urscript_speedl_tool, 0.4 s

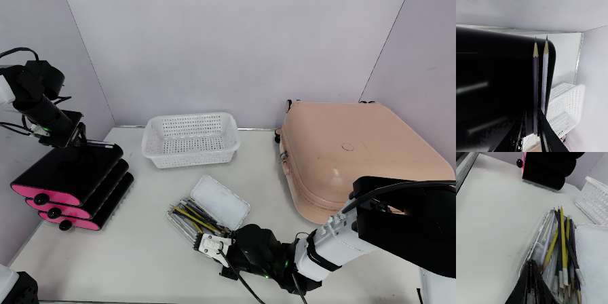R -41 575 260, -79 48 38, 26 -31 92, 0. L -419 395 480, -2 93 38, 12 -37 92, 14. Camera 601, 1 66 75, 100 -2 0

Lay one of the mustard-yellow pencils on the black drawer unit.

speedl(in_tool([0.000, 0.000, 0.000, 0.00, 0.00, 0.00]), a=5) # right
rq_move(255) # right
speedl(in_tool([-0.167, -0.010, -0.129, 0.10, -0.11, 0.10]), a=5) # left
rq_move(219) # left
